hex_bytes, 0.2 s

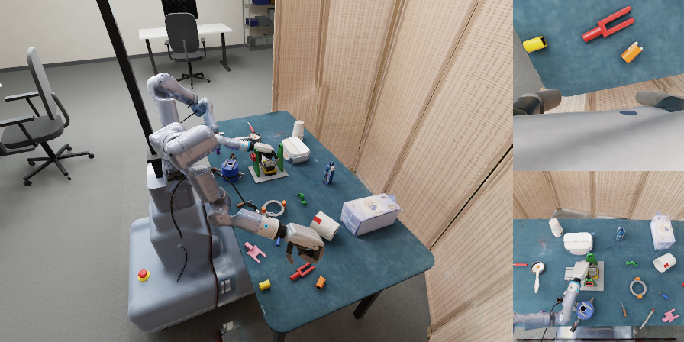R 145 692 393, 5 99 -10, 99 -3 14, 77, tips -13 93 127, -24 156 135, -28 82 82, -48 88 81, -64 89 70. L 62 831 1020, 20 87 -44, 98 -14 17, 46, tips -16 102 114, -2 140 136, 8 89 66, 27 85 67, 45 85 61. Camera 873, -1 65 76, 100 1 0

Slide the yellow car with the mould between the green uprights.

8B27708627EE7D278048A8008008008008008008008008008008008008008008008017FC7FD800800800807800800800800800800800800800800800800800800800
